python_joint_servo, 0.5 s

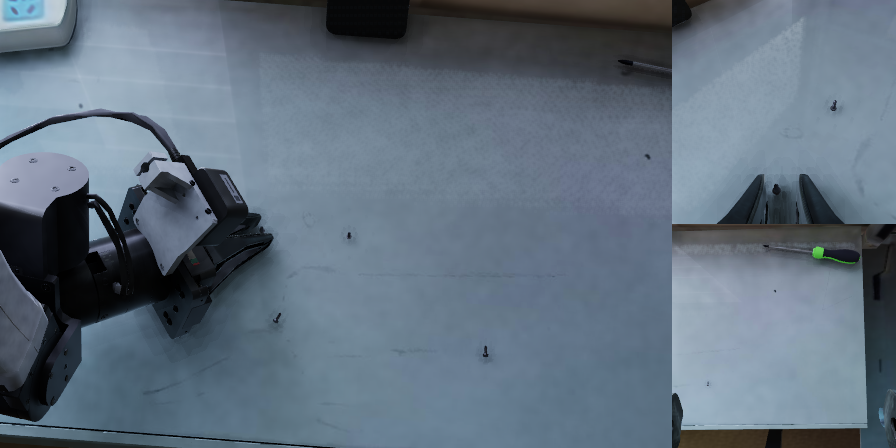R joints -12 77 98 -85 -6 -11, 272 -273 318, 46 1 -89, 1 -100 -1, 98. L joints -8 114 17 64 42 23, 304 74 15, 52 -75 -40, -82 -58 1, 17. Camera 2 0 718, 41 1 -91, 8 -100 3
right.servo_j([-0.216, 1.348, 1.719, -1.480, -0.106, -0.195])
right.gripper.move(0.098)
left.servo_j([-0.143, 1.983, 0.293, 1.114, 0.733, 0.394])
left.gripper.move(0.017)

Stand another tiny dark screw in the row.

left.servo_j([-0.274, 1.499, 0.425, 0.286, 0.475, 0.344])
left.gripper.move(0.027)
